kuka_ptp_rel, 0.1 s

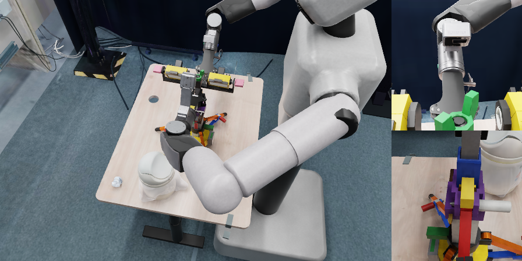R joints 48 69 -80 -84 48 -20 60, 351 -184 236, -1 86 -50, 100 0 0, 0. L joints -78 41 118 -94 -68 -22 -30, 357 -65 312, -4 -96 -27, -100 4 0, 18. Camera 214 696 1121, 11 -59 -80, -98 -19 0

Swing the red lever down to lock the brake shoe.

L: PTP_REL {A1 -0.31, A2 0.19, A3 -0.08, A4 -0.36, A5 -0.16, A6 0.30, A7 -0.03}
L: GRIP(6.4)
